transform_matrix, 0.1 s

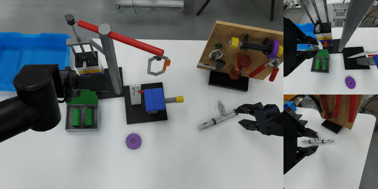R 430 -331 69, 31 28 -91, -84 -37 -41, 34. L 506 239 145, 33 1 -94, -94 -3 -33, 23. Camera 171 15 1012, 33 0 -94, 1 -100 0
right matrix: 0.452 -0.835 0.314 0.430 -0.884 -0.371 0.285 -0.331 -0.121 -0.406 -0.906 0.069; gripper: 0.034
left matrix: 0.031 -0.944 0.328 0.506 -1.000 -0.028 0.013 0.239 -0.003 -0.329 -0.944 0.145; gripper: 0.023

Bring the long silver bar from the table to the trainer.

right matrix: 0.452 -0.835 0.314 0.432 -0.884 -0.371 0.286 -0.328 -0.122 -0.407 -0.905 0.061; gripper: 0.028
left matrix: 0.031 -0.944 0.329 0.503 -1.000 -0.028 0.012 0.239 -0.002 -0.329 -0.944 0.153
